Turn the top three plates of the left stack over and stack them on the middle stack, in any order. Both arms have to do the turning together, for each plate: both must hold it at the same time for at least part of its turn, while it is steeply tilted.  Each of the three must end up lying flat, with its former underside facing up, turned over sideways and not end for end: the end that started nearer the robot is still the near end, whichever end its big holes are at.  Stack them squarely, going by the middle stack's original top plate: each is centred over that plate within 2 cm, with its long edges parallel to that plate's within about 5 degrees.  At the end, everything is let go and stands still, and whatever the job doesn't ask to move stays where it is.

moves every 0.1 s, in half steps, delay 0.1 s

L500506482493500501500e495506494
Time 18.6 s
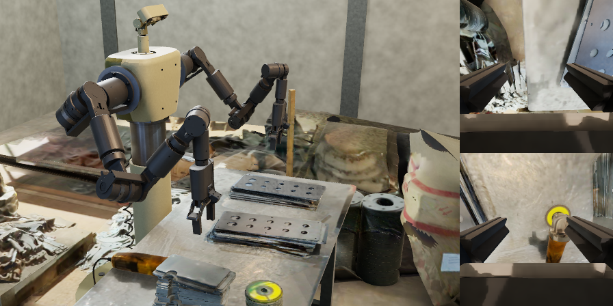C520 R481687591502600499462500408079e431651583 L548693787494600499468497405078e516658817

R495500497 L498524430476502503500e479522476
R495500497 L498536372456504504500e459540453
L500538336440500504500e441550438
L504534324435494504500e428550430
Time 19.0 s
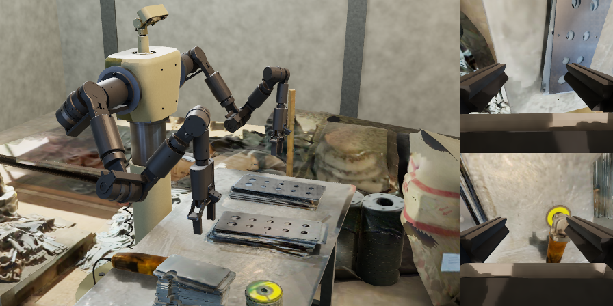C520 R481687591502600499462500408079e432651583 L548697767492596475465473410078e511662811

L507528340439490503500e422544428
L509522370448486500500e424536434
L508518406462484502500e434524449
L507514447477488501500e460512469
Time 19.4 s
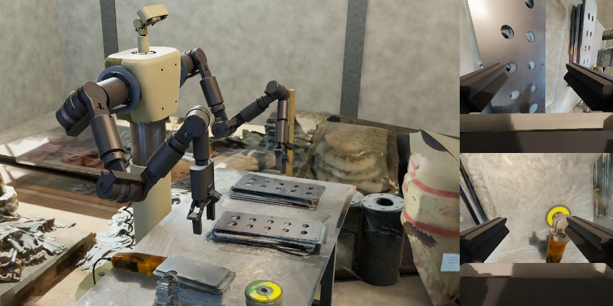C520 R480687591502600499462500408079e432651583 L550702735495577436470438427078e496671797

L503508482493494501500e484506490
L499504498
L498504501
L501504502
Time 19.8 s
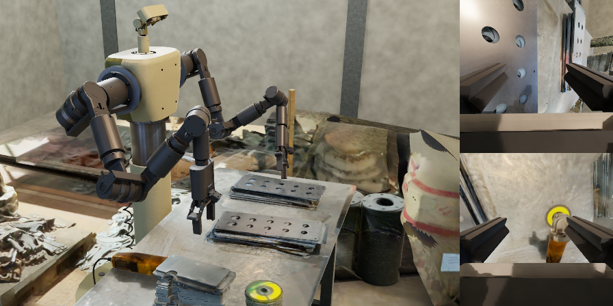C520 R480687591502600499462500408079e432651583 L551703730497573431473433431078e491672793

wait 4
L499510498e496502501
L496524495e487508501
L496526495e484508500
L497512497e492504499
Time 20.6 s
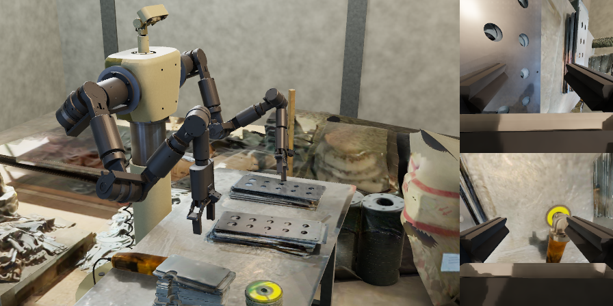C520 R480687591502600499462500408079e432651583 L551706731497573432474433430078e490673794

L500502500
hold
hold
hold
L500502500500500500462
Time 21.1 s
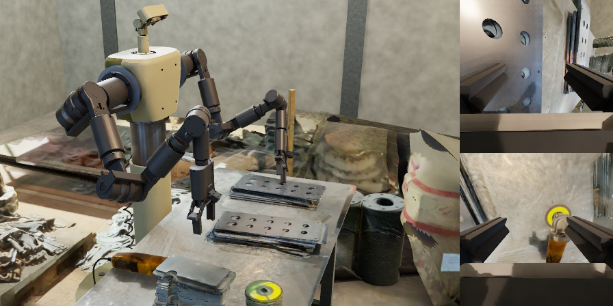C520 R480687591502600499462500408079e432651583 L550707730497573432474433430078e490673794

L500504500500500500462
L500504500500500500473
L500504500500500500492e502510533
L500504500500500500505e503510540
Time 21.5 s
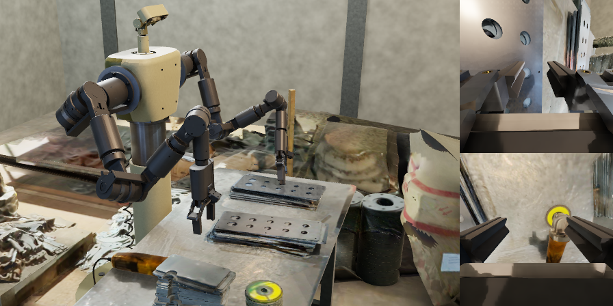C520 R480687591502600499462500408079e432651583 L551708730497573431474433430035e490674794

L498508504
L498506501
L499506498
L500506500e503504524
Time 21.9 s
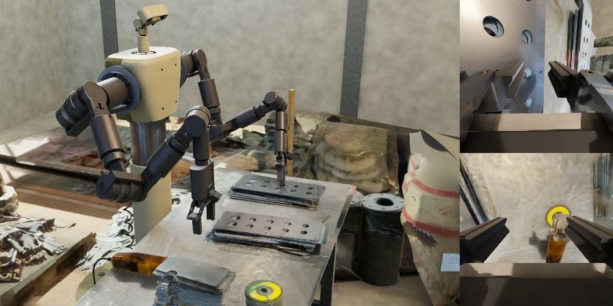C520 R480687591502600499462500408079e432651583 L550709730497573432474433430037e490675800

L500506500e504506529
L500506503
L500500500
L500500500
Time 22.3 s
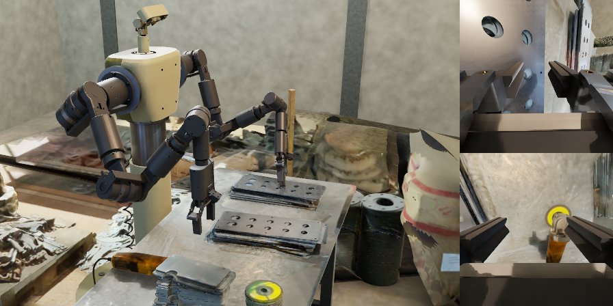C520 R480687591502600499462500408079e431651583 L551710730497573431473433430037e490675802

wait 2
R508500506505500496500 L500504503
R516500512512498492500 L502508506
R517500514513498491500 L506508513
R517500514513498491500e481496482 L507506520
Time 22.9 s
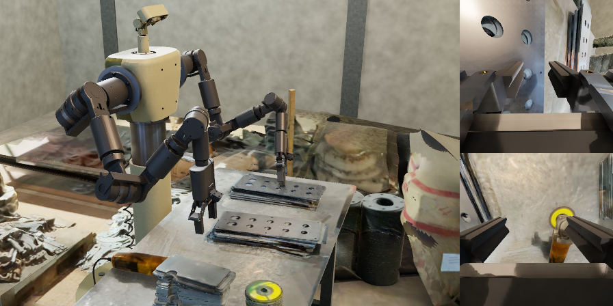C520 R482687593506600505462506408079e431651583 L551709730497572431474432431037e491675803

R516502515513498491500e478494477 L508506525e505502527
R515500514512498492500 L509506526e505500527
R517500514513498491500 L508506525
R519500516513498491500 L508504525
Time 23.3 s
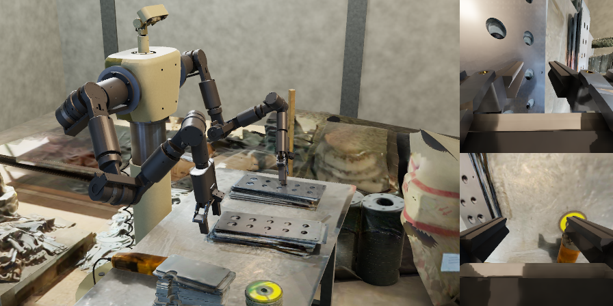C520 R486687596512598515464518408079e427652580 L552709733497571430474432432037e492675807

R516500515513498491500e484502490 L507504526
R517500514513498491500e481500487 L507504526
R516500512512498492500 L508506525
R516500515512498492500 L508506525
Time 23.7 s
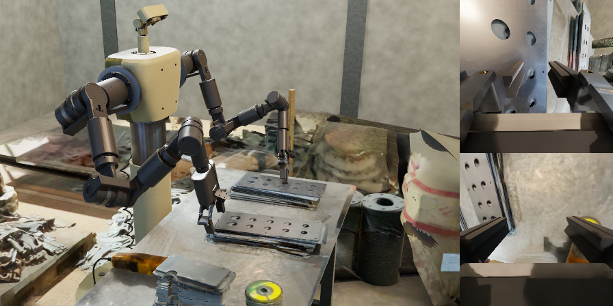C520 R490687599519595526468531411079e424653580 L554709738497571430474432432037e493675810

R517500514513498491500 L507504526
R517500514513498491500 L508506528
R516500515513500491500 L507506526
R516500515513500491500 L507506526
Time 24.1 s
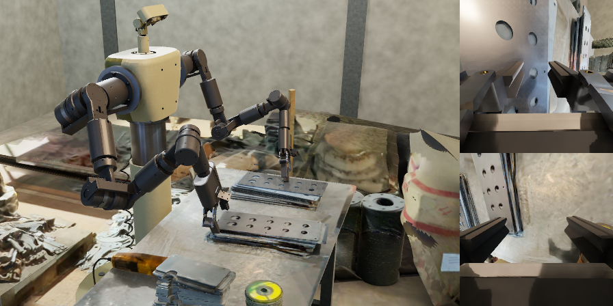C520 R494687602524591534470540413079e423655580 L556709742497571430473432432037e494675812

R519490516513498491500 L507492523
R519482516513498491500 L505474515
R532466525513498491500 L516460537492490494500
R546452537513498491500 L528452563484482488500
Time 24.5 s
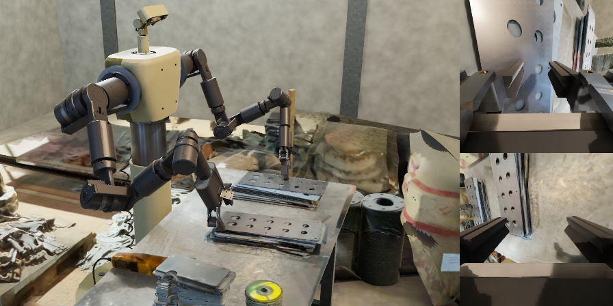C520 R498684606530585543474551418079e423657582 L557707748499572430474433431037e495674815

R549446542513498491500 L530456574485480486500
R548448540513498491500 L532454573484482485500
R550446539513498491500 L530452572483482486500e476508512
R548446540513498491500 L529452573484480488500e481506506
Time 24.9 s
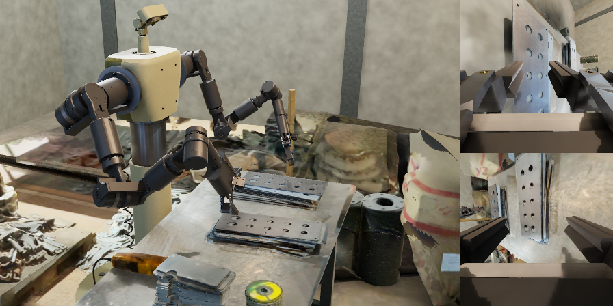C520 R508673614534578552479561423079e431654585 L564697764516562423476427436037e489676821

R527470522506498495500 L516474539491488492500
R507492505 L504496507
hold
hold
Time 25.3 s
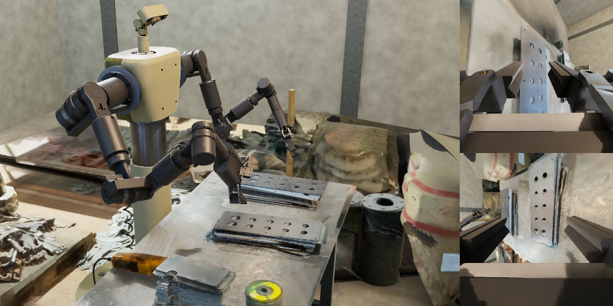C520 R513667618536574556482565426079e436652588 L567692771525557421477425438037e487677822

hold
R502508509498506504500 L496508498
R503514516495512507500 L490516495
R504516517494514505494 L488520495
R504516517494514505494 L488522495
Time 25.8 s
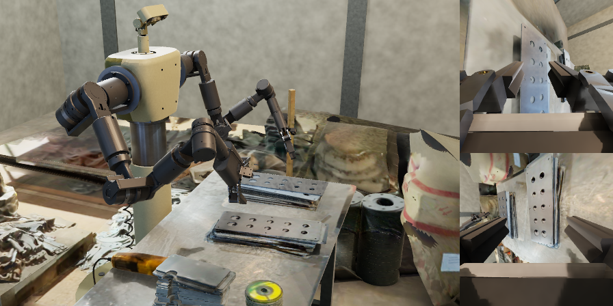C520 R514669621538577551474562426078e436653590 L565695770525556421477424439037e485678821

R506516519494512508493 L489522494
R506516519492512507500 L488520492e486506478
R504516517494514505500 L486520493e486506475
R504516517495514507500 L489520494
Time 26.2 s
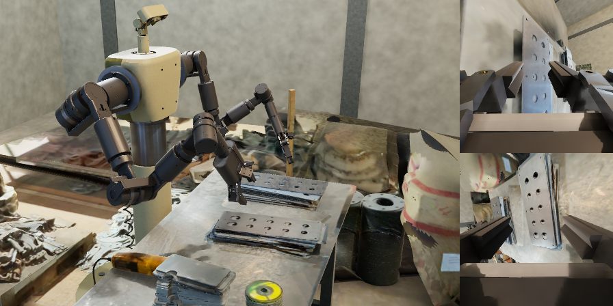C520 R515673624538581544464557426072e437655593 L563699769525556421477424439037e481680818

R504516517494512505495 L489520494
R504516517494512505495 L488520495
R504516517494512508495 L488522495
R504516517494512508500 L489520494e485504476
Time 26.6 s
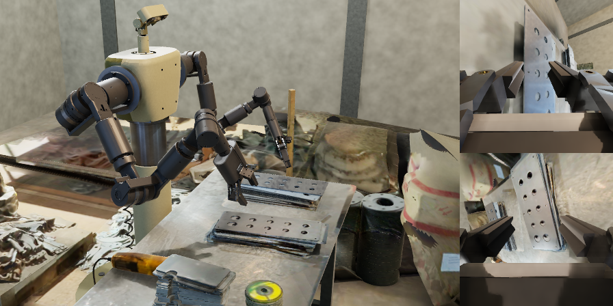C520 R515676628538585537454552428066e438657597 L560703767525556421477424439037e478681816

R504516520494514505500 L489520494e486504475
R506516519494514505500 L489520494
R504516517494512508494 L489520494
R504514517494512508494 L488520495
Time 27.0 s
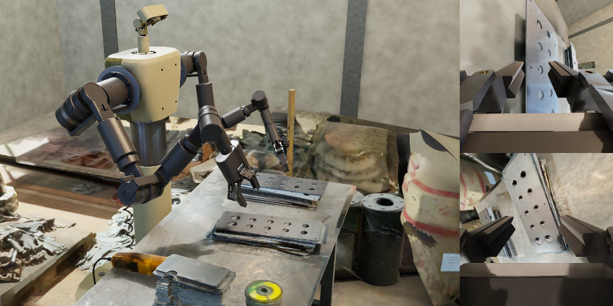C520 R516681632536589528442545432063e441657603 L558708766525556421477424439037e474682812

R504514517494512505494 L488520495
R504514517494514505500 L488520492500498500500
R504516517492514507500 L491518489
R504516520492512507500 L493516485
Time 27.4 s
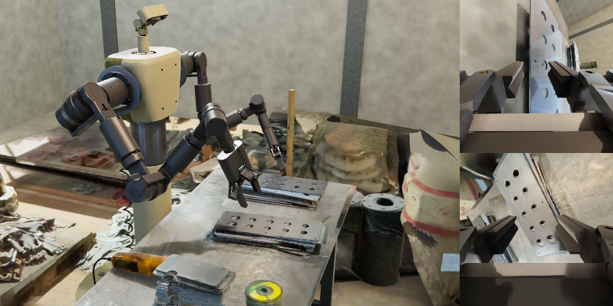C520 R517684635535591521434540436058e443657607 L556712765526556421478424439037e470683811

R504514520495512507495e510494515 L494512484
R504514517495512507495e512492514 L493512482
R506516516492512507495 L493514482
R506516519492514507500 L496512483
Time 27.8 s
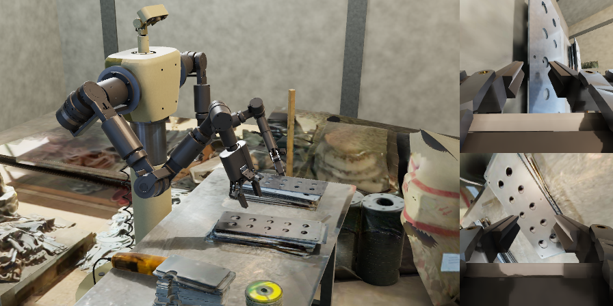C520 R518687639531594514426533441052e446656611 L554715761526556421478424438037e468683808

R503514519494514505500 L496512483
R504514517495512507500 L493514482
R504514517495512507495 L496508493501500502478
R506514519494514505495 L500500500500500500478e496504520
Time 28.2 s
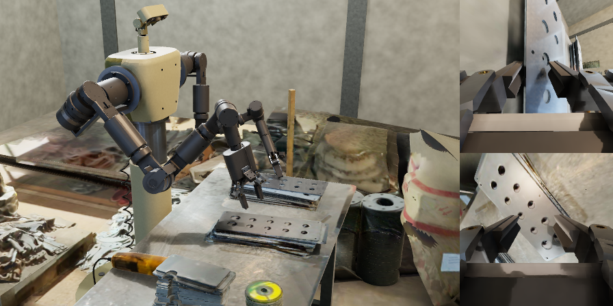C520 R519691643527596506419526448051e449655618 L553717758526556421478424438034e466683806

R504500520492514507494 L501478502491500502470e501502528
R506482522494512508500 L500468506485500505472
R507474523495512507500 L500458500480500504475
R507474526494512505500 L498456494478502506479
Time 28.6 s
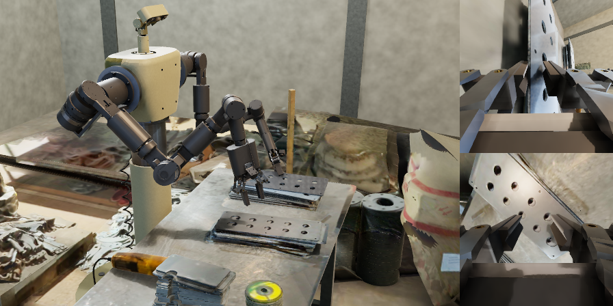C520 R520690647522598499412520456044e453650625 L553712757524550417481419445019e467683810

R506472529492512507500 L496450490477502507483
R509468532492514507500 L497444487477500507487
R510458542494514505493 L508438467496508495492
R511450549495512507493e533430541 L519436449512518484500
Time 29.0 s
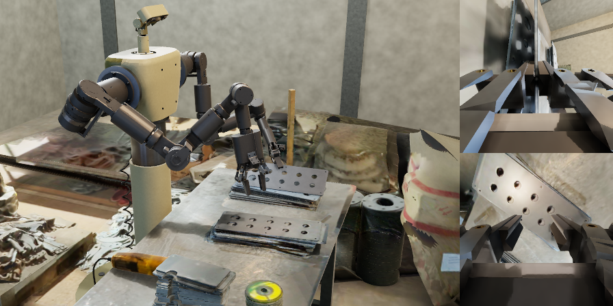C520 R521684654517598492407513465042e459641634 L552702755521540411485411457004e471682810

R513450552495512507494e531420542 L524432442514520480500
R515448551494512505500 L527428442514518480500
R513448552494512505500 L527430442516518478496
R513448552492512507500 L524428442516518478496
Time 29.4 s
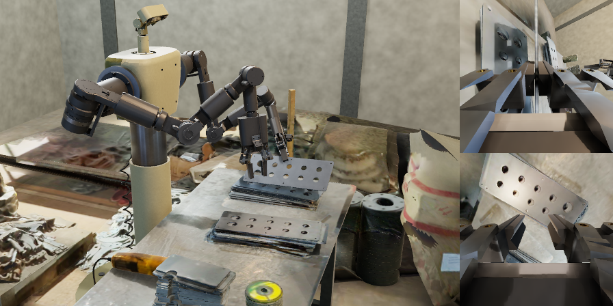C520 R524673665510599487404506474035e465626644 L557689744514549414466420450004e483679807

R508468530495506504500e508434528 L514456467508510488496
R502488509 L506484492
hold
L502496496
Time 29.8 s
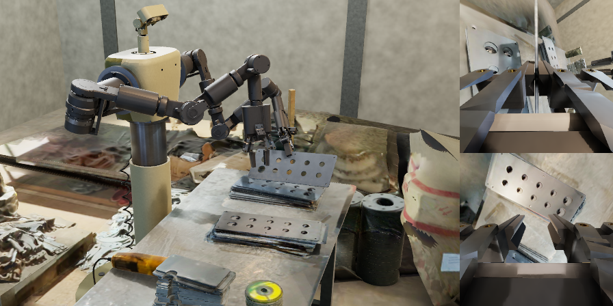C520 R526667670508598484403504478035e467614650 L559683738512553416457426448004e491675805

L502496496
L502496499
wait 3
L498498494500502500496e504498499
L494496481503506500496e509494495
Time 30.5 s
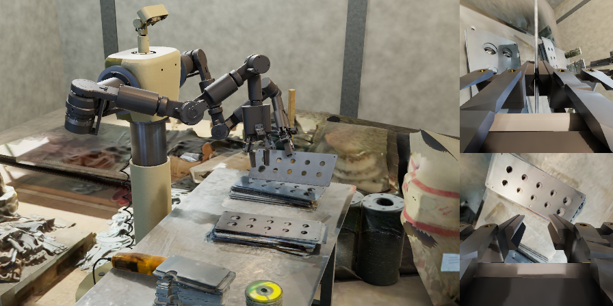C520 R526667670508598484403504478035e467614650 L559682738512552416457426448004e491675805

L489494462506510498496e515492490
L480492446506516495496e519488486
L472488431509520492496e525484481
L466488421513524491496e530480477
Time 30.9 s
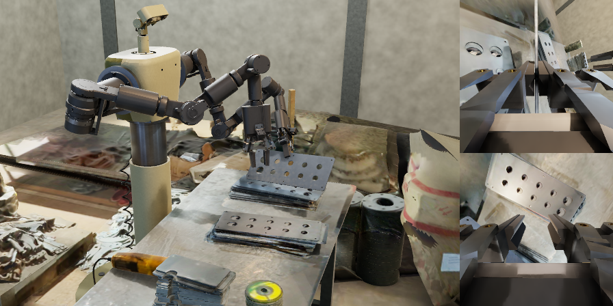C520 R526667670508598484403504478035e467614650 L555681729505556417450429449004e495673802

L459488416515526487496e533474471
L454486416517526483496e531472468
L451488416518528481496e534468466
L448490418520528477496e535464464
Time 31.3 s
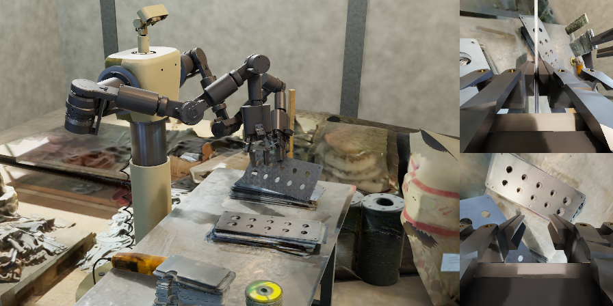C520 R526667670508598484403504478035e467614650 L546679710495566425434442453004e501667796

L447492424520526475496e531462463
L448494431520526472496e530460461
L452496441522524470496e527458461
L457498447521522469496e524458461
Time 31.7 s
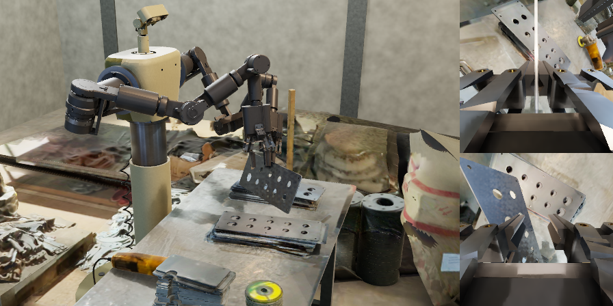C520 R526667670508598484403504478035e467614650 L532677693496579439414467463004e509658787

L464498455518522469496e520460465
L469500464515518468496e515464468
L474500470512514471496e513468473
L482500476510514475496e510470475
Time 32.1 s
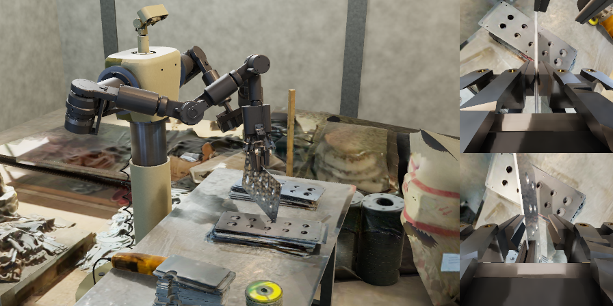C520 R526667670508598484403504478035e467614650 L525678685504585448405488472004e512651781

L489498481509510479496e507474478
L494498487507506483496e504482483
L499498493504504489496e502490490
Le500498497
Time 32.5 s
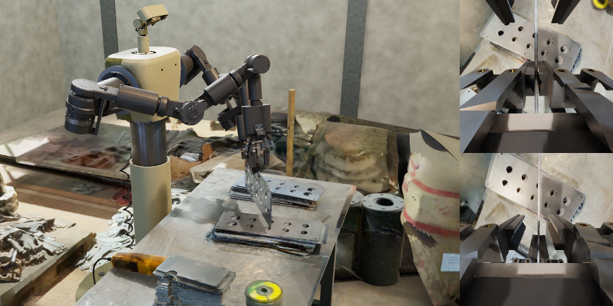C520 R526667670508598484403504478035e467614650 L522678682512587453402503479004e514647777

L503500500
L503500500
L506498500
L506498500
L506498500
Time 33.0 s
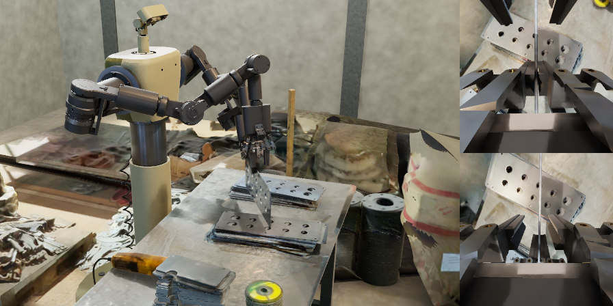C520 R526667670508598484403504478035e467614650 L522678682513587453402504480004e514647776

L503500500
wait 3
R500508497
R498516494
R496518495
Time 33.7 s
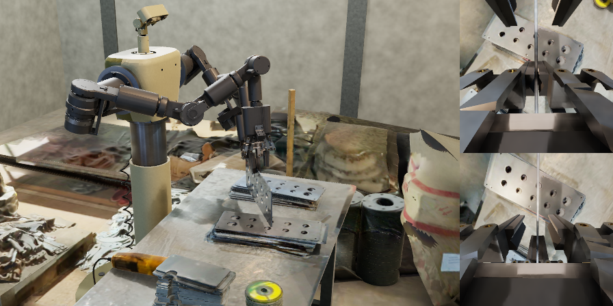C520 R525669670507598484403504478035e466615650 L522678682514587453402504479004e514647776

R497518497
R498518494e503506476
R498518494e502506472
R500522494500500500491
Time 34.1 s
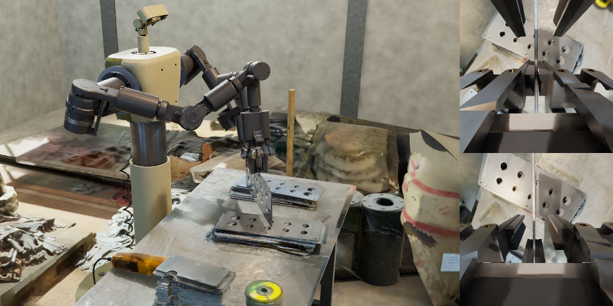C520 R524673669507598484402503478035e466618647 L522678682514587453402504479004e514646777

R500526500500500500491
R500516500500500500495 Le508492503
R500514500500500500496 Le510492505
R501520502e501502486
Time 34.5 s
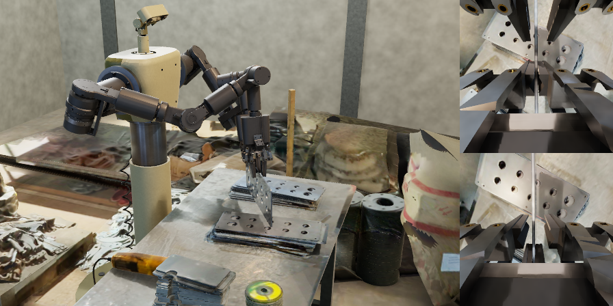C520 R524677669507598484402504478024e466620645 L522678682514587453402504479004e514646777

R501518502e501498483
R502514499500500500494
R500516500500500500494
R500516500
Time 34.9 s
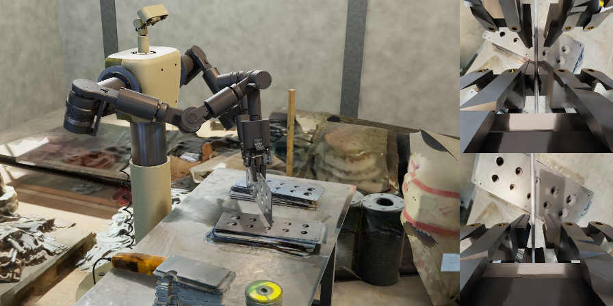C520 R525680669507598484402504478016e466620644 L522678682514587453402504479004e514646777

R500510500
R500504500500500500487
R500502500500500500487e502496490
R500500500500500500495e502496490
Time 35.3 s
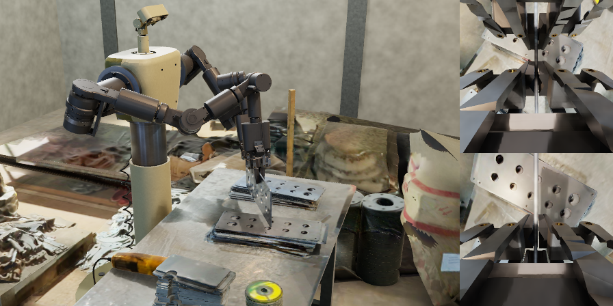C520 R525682669508598484402504479005e466621643 L522678682513587453402504480004e515646777

hold
hold
hold
R508496501502496490497 L510494502502500490496
R517490504504496483497 L517490504504500483496
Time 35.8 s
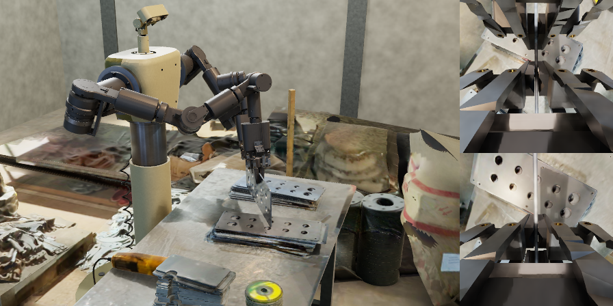C520 R526682669510598485402506480004e466621642 L522678682515587453402506480004e515645777

R513494502504498486497 L514492504504500486496
R508496501502498490497 L510494502502500490496
R506498500500496494497 L508496503501498492496
R506498500500496494497e503496482 L508498503502498493496
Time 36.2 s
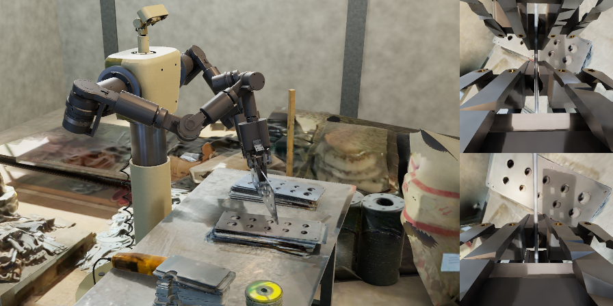C520 R528680669519597487403516480004e465626638 L525676682523586455403515480004e515644776

R506498500500498494497e501494480 L507498502502500493496e489506491
R504498499499498496497 L507496502500500494496e488508489
R503498500 L506498500
R510494502502496490497 L513494502504500489496
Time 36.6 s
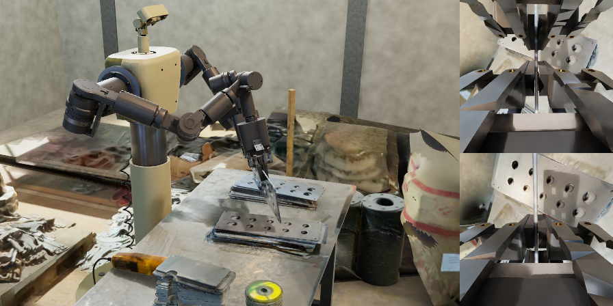C520 R530680670523597487404520481004e465626635 L526675682526585455404519481004e514644775

R517490504504496480497 L518490506506498479496
R510494502502498490497 L512494505502498487496
Re501494492 L505498503e493506498
Re502494493 Le493506495
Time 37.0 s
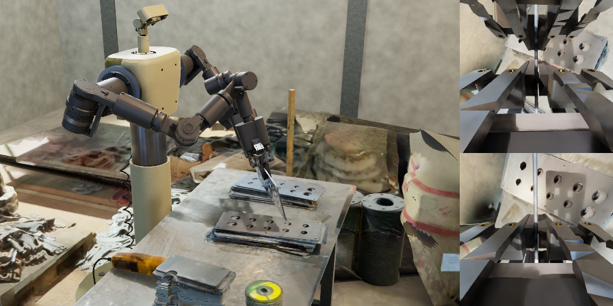C520 R532678670531595490406528481004e464629632 L528674683533584457406528481004e514643774

hold
L503500500500500500514
L503502500500500500513
L503500500500498500511
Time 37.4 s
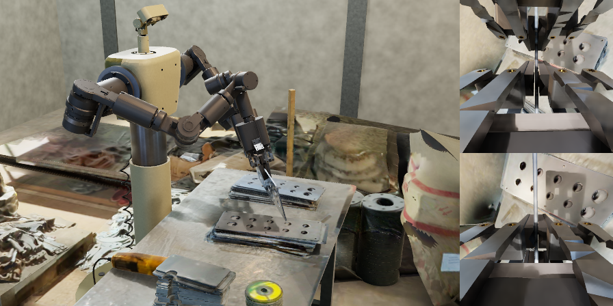C520 R532679670530595489406528481004e465628632 L528673682533583456406528481010e513644774

L501502504
L501502504
L503502503
hold
L492480512502500499517
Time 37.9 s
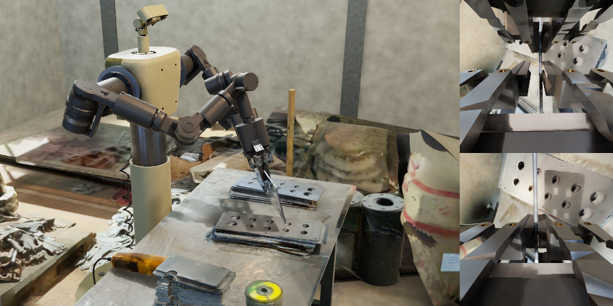C520 R531679670529595489406527480004e464628632 L528673682533583456406527480017e513644773

L483460523502500499517
L480454525500500500517
L480454525501500502509
L521452524501500502505
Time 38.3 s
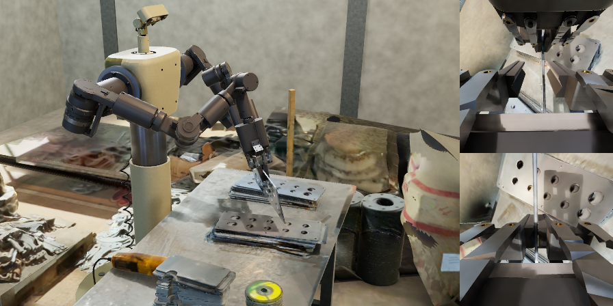C520 R530680670529595489406526479004e464628632 L526664686534583456406528480036e514641772

L562452520
L542474511
L508496503
hold
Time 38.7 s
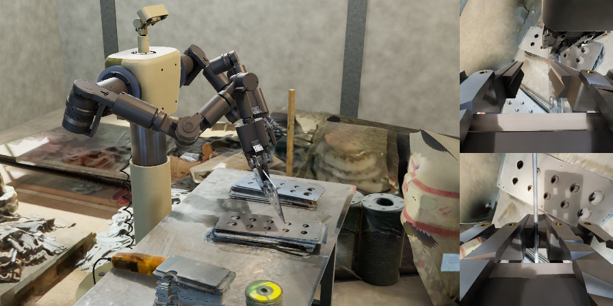C520 R530680670529595489406526479004e464628632 L533656690535583456406528479038e518636773

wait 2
L501514507501498504500e501506507
L510546523500492518500e505524530
L520584544499484538500e510546560
L524612567496476554500e507564587
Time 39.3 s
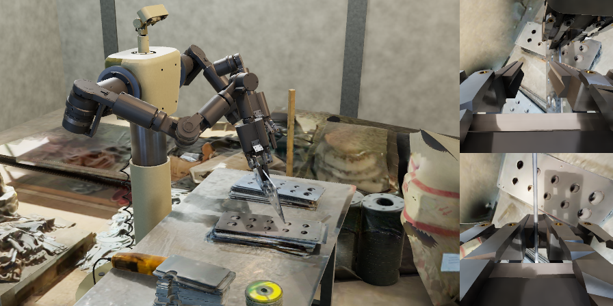C520 R530680670529595489406526479004e464628632 L534663693527586457405518476038e518640778

L524624585490468562500e501574611
L525622600488460566500e491576630
L532610610485454566500e480566636
L537586613480448560500e469556641
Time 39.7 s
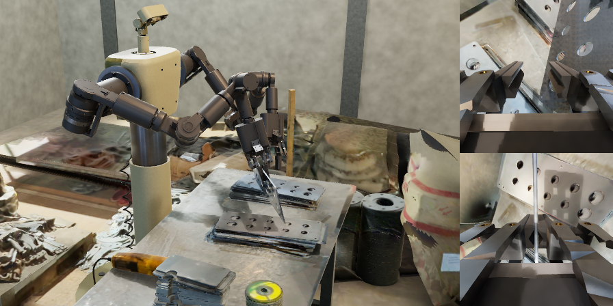C520 R530680670529595489406526479004e464628632 L540688711497588452417472452038e518654802

L546564617481446551500e462544636
L550544613482450540500e460528622
L550526600482456529500e461516602
L541512578486466520500e469506574
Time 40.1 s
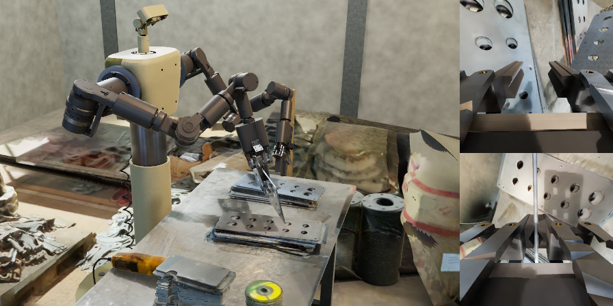C520 R530680670529595489406526479004e464628632 L551700735489577437455440434038e511662828

L525504547492480512500e484500543
L507502518498494504500e495500515
hold
hold
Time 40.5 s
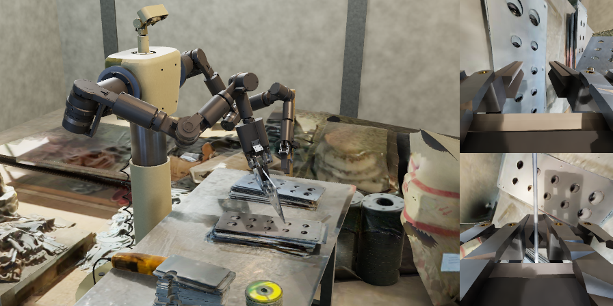C520 R530680670529595489406526479004e464629630 L556701744492573432468433432038e507663837

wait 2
R498502489502488493497
R496504480505474485497
R496508480504480489497
R496508477504484489497
